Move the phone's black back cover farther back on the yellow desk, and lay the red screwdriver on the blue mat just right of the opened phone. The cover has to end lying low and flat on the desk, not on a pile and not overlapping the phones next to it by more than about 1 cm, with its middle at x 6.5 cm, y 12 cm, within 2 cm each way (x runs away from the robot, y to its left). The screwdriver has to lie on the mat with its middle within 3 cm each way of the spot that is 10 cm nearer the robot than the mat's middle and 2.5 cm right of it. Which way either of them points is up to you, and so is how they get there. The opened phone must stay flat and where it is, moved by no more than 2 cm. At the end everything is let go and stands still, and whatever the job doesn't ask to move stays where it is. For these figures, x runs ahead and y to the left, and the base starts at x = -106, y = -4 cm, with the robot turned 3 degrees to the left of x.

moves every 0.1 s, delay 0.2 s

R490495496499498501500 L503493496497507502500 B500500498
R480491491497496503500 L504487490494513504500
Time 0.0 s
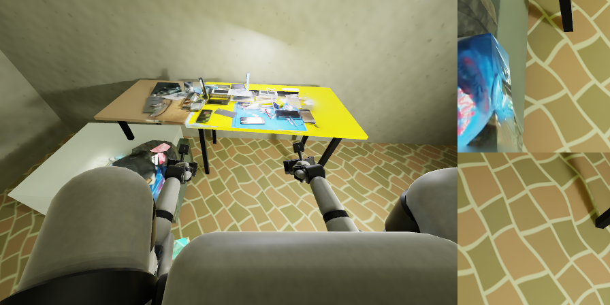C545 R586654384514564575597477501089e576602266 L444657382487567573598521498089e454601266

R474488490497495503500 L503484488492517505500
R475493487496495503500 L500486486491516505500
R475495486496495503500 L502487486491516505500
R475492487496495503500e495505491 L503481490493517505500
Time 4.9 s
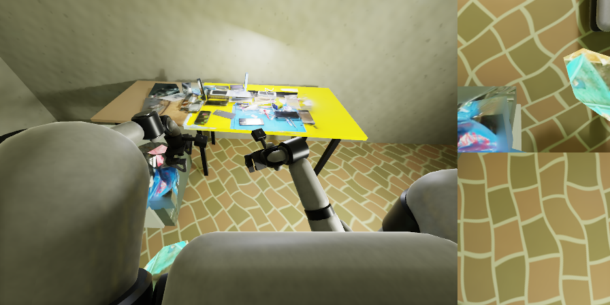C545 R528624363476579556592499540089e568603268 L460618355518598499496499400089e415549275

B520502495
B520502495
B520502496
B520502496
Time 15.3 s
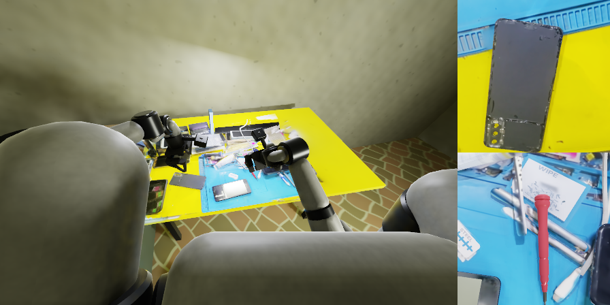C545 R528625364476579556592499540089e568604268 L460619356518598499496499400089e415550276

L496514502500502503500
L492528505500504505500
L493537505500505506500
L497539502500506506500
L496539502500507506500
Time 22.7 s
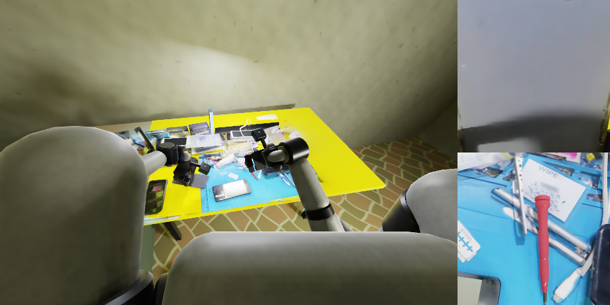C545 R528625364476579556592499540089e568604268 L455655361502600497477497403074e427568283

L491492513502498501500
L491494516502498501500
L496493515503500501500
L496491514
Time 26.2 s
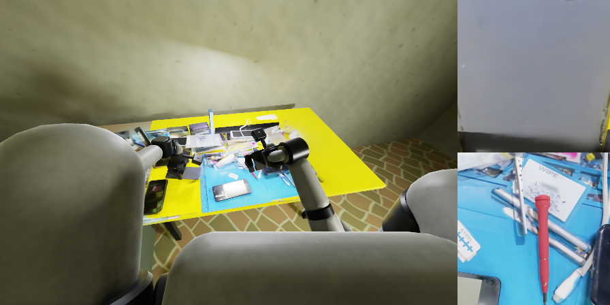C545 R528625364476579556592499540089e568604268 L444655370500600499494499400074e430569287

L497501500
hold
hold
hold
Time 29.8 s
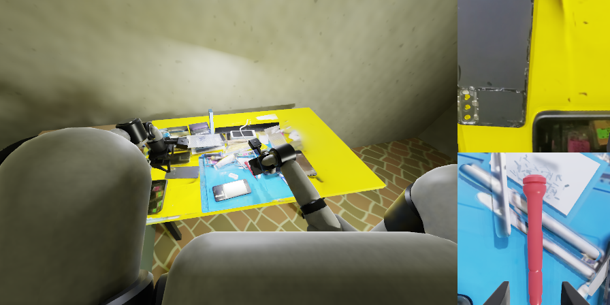C545 R529643369478585549591499542026e568602273 L439628361516599501510499400079e414553275

R499507500 L495497491500498498500
R499506501 L496497492
R499507501 L494498493500499498500
R499507500 L496497494500499498500
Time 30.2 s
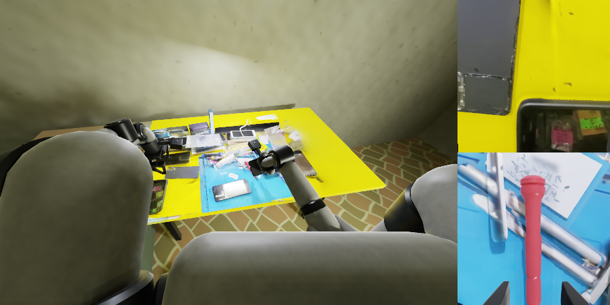C545 R529645370478584549591499542026e568602273 L436626357519598502513499401079e412549271

R498506500 L497497494500499498500
R498504500e503498503 L499498496
R499503499e503498503 L499500498
L501501499
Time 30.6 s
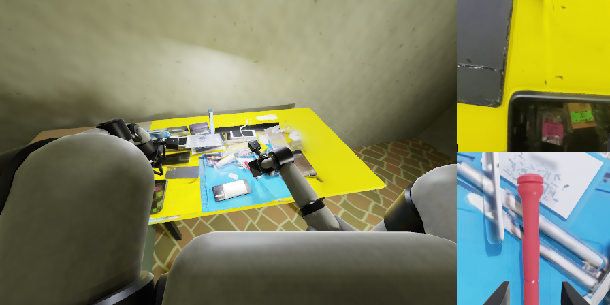C545 R529647370478584549591499542027e568602273 L434625355521598502515499401079e411546269

R502500502 L502501499
R502500502
hold
hold
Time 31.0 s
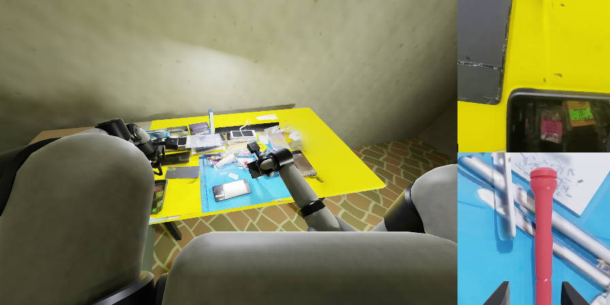C545 R528648369477585548591501542027e568602273 L434625355521598502515499401079e410546269

hold
hold
hold
hold
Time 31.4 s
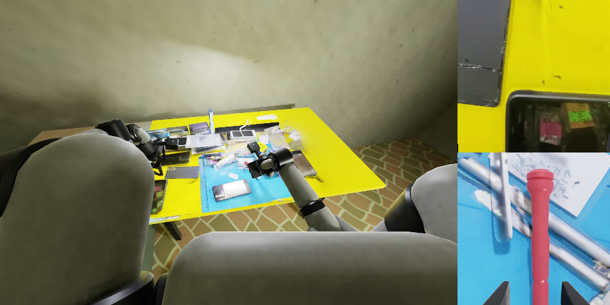C545 R528648369477584548591500542027e569602273 L434625355521598502515499401079e410546269

R501503501
R501506501499500500500
R501507500
R500506500
R499505501
R500506500
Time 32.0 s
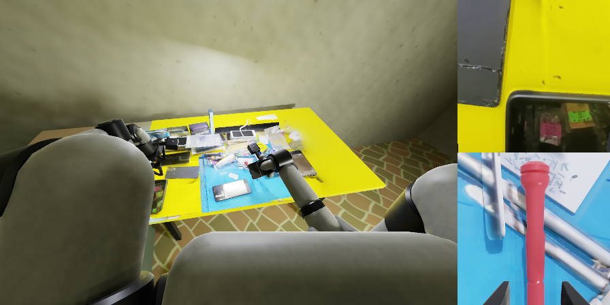C545 R529650370478585548591500542027e569602273 L434625355521598502515499401079e410546269

R500506500
R499506499
R499505499
R498503499
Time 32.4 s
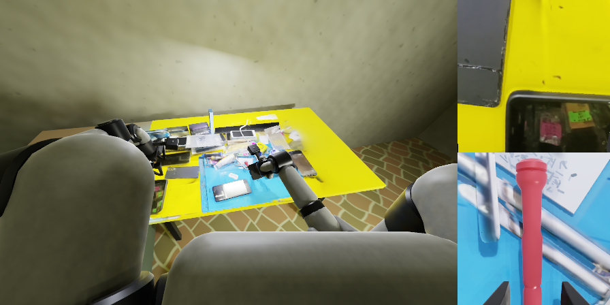C545 R529653370478585548591500542027e569602273 L434625355521598502515499401079e410546269

R498503498499499500495
R498501498499499501495
R498500499500500501490
R498500499500500501490
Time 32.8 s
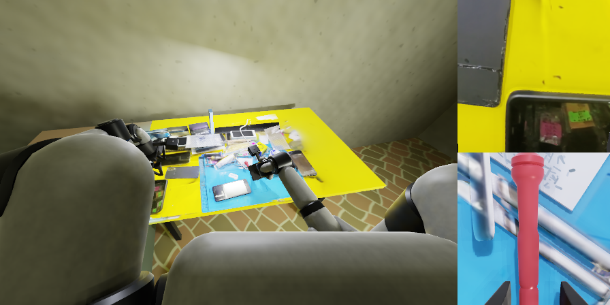C545 R529654370479585548591500542023e569602273 L434625355521598502515499401079e410546269

R498500499500499501491
R498499500500499500494
R499500500500500500495
R499500499500500500495
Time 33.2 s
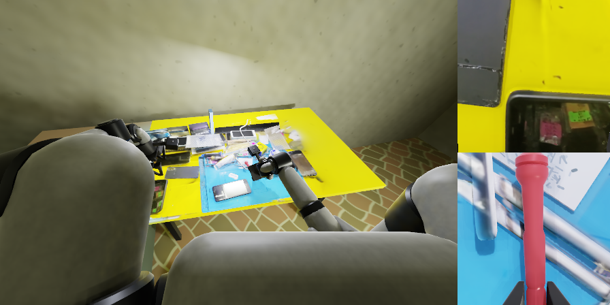C545 R529654370478585548591500542011e569602273 L434625355521598502515499401079e410546269

R500500499500500500495
R501500500500500500505
hold
hold
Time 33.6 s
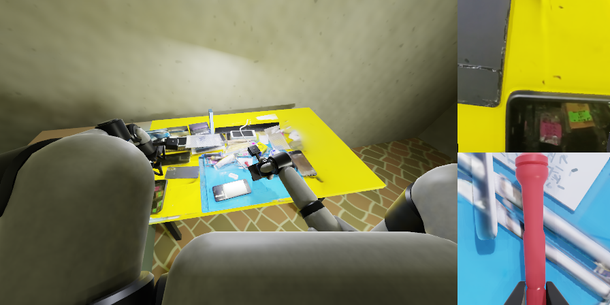C545 R529654370478585548591500542010e569602273 L434625355521598502515499401079e410546269

hold
R500484498
R500469496
R505473483499500500500
R511486471
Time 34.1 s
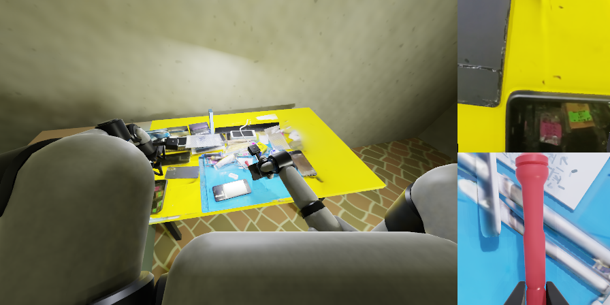C545 R529650369478585548591500542010e569602272 L434625355521598502515499401079e410546269

R515497464497501498500
R513506459496501498500
R511505464
R511506468498500499500
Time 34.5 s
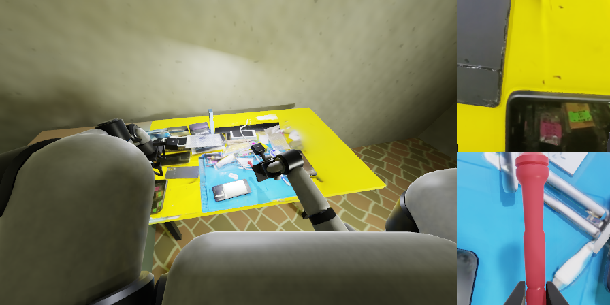C545 R532643360478585547590500543010e573604266 L434625355521598502515499401079e410546269

R510507472497500499500
R507503484
R504508491
R502512494
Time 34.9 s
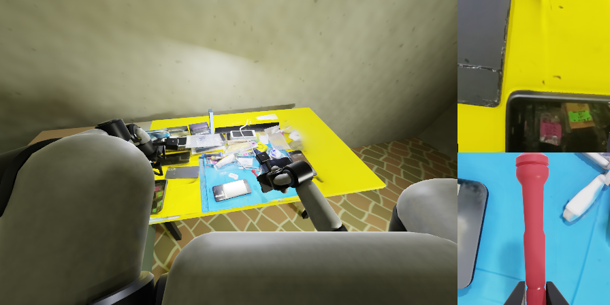C545 R535644349478586546590500543010e576606256 L434625355521598502515499401079e410546269

R502513495
R502512496
R502511496
R502510497
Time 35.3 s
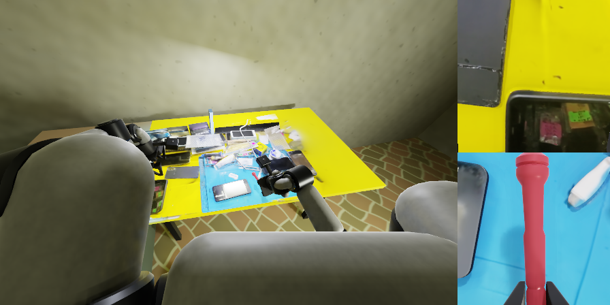C545 R535647347478586546590500543010e577606254 L434625355521598502515499401079e410546269

R502510496
R502510496
R502508497
R502505498
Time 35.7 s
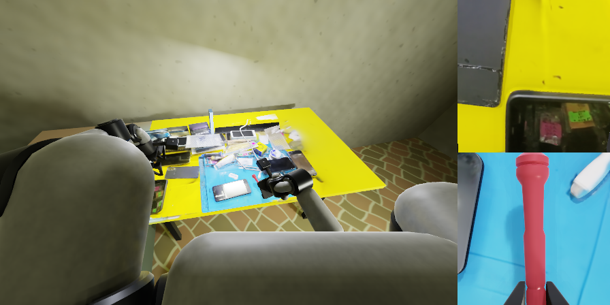C545 R536650347478586546591500542010e577606253 L434625355521598502515499401079e410546269

R501502499
R501502499
R501502499
R501502499
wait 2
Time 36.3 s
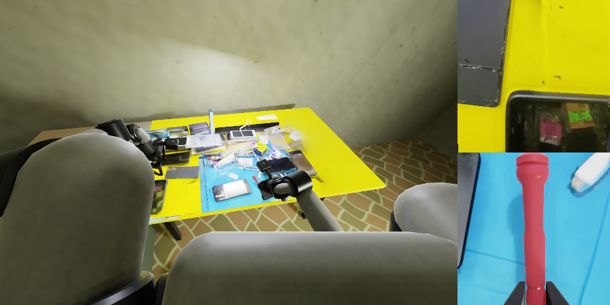C545 R536652346478586546591500542010e577606252 L434625355521598502515499401079e410546269

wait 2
R500503499
R500506500
R500506499
R500504500
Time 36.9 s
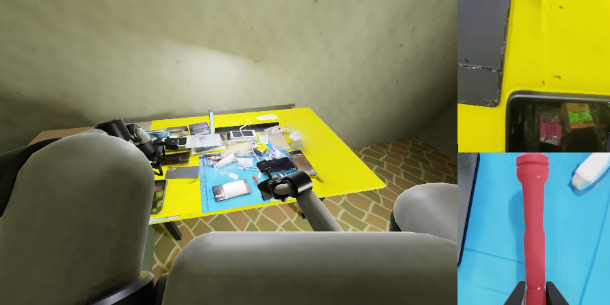C545 R536652346478586546591500542010e577606252 L434625355521598502515499401079e410546269

R499503500
R500504500
R500504500
R500505498
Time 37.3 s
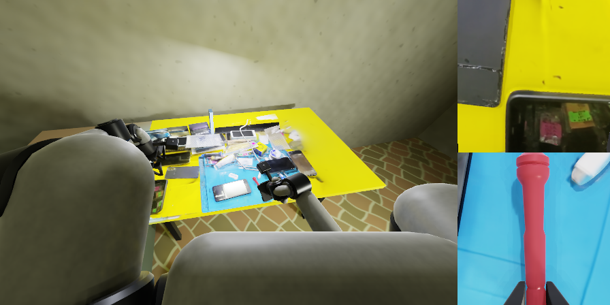C545 R536654346479586546591500542010e577606252 L434625355521598502515499401079e410546269

R500500500500500500500
hold
hold
hold
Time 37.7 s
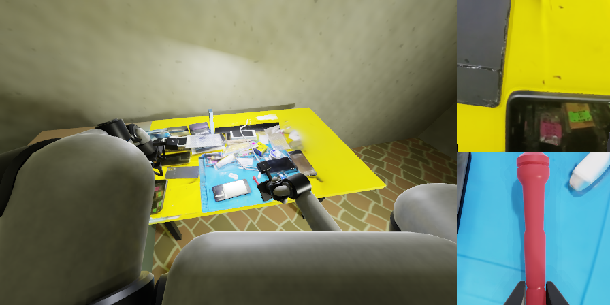C545 R536654347479586547591500542010e577606252 L434625355521598502515499401079e410546269

R500500500500500500517
R500500500500500500517
R500500500500500500512
hold
hold
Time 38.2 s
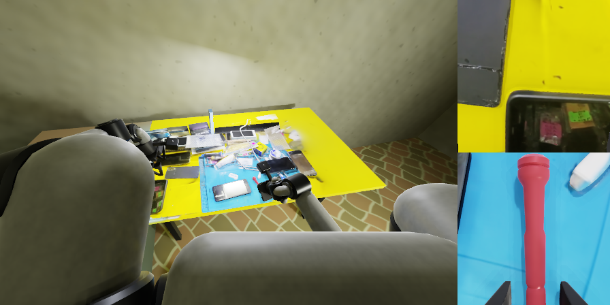C545 R536654347479586547591500542025e577606252 L434625355521598502515499401079e410546269

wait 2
R500490500
R500480500
R500463503503500502500
R503452508506500503500
R510449515508500504500
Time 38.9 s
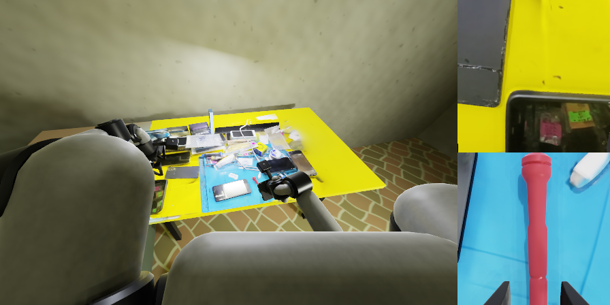C545 R536650346479586547591500542026e578606252 L434625355521598502515499401079e410546269

R517452517509500504500
R512469513506499502500
R501487504
R496498499
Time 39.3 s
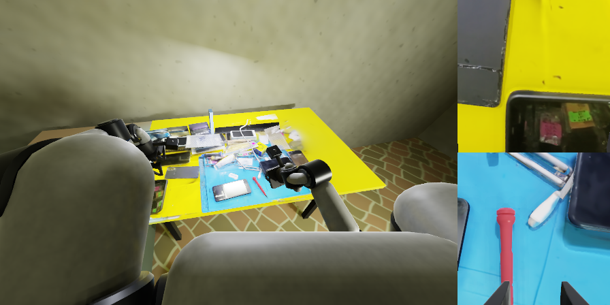C545 R542633352476579556591499540026e580605253 L434625355521598502515499401079e410546269

R498499499
R497499499
R497499499
R498499499
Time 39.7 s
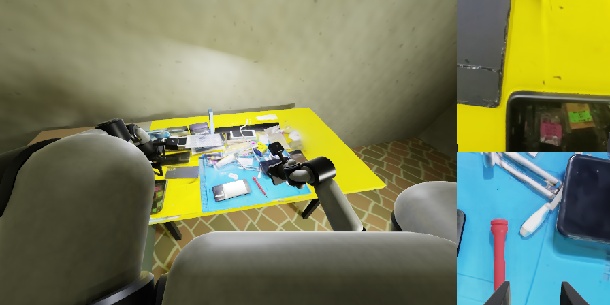C545 R542631352475579556591499541026e581605253 L434625355521598502515499401079e410546269

hold
hold
hold
hold
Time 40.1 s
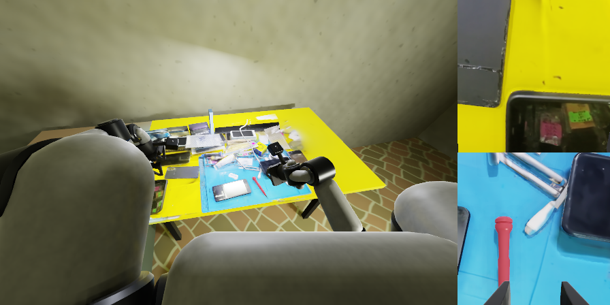C545 R542631352475579556591500542026e581605253 L434625355521598502515499401079e410546269

hold
hold
hold
hold
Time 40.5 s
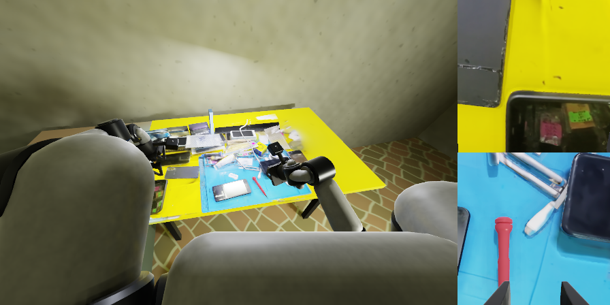C545 R542631352475579556591500542026e581605253 L434625355521598502515499401079e410546269

hold
hold
hold
hold
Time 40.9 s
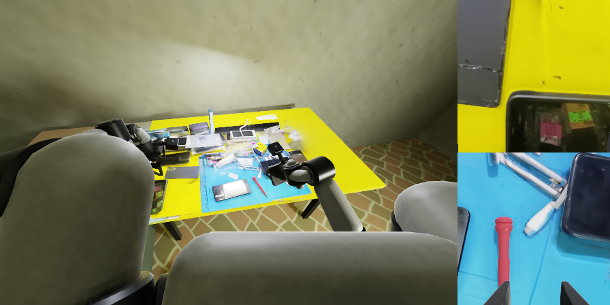C545 R542631352474579556591500542026e581605253 L434625355521598502515499401079e410546269

hold
hold
hold
hold
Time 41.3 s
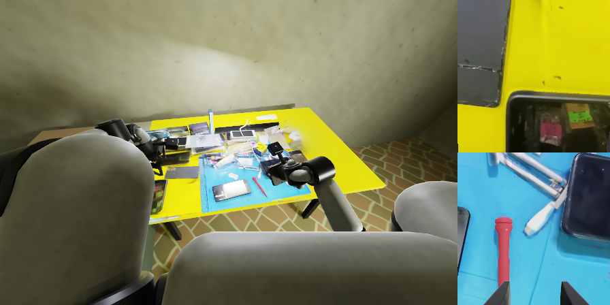C545 R542631352474579556591500542026e581605253 L434625355521598502515499401079e410546269

done
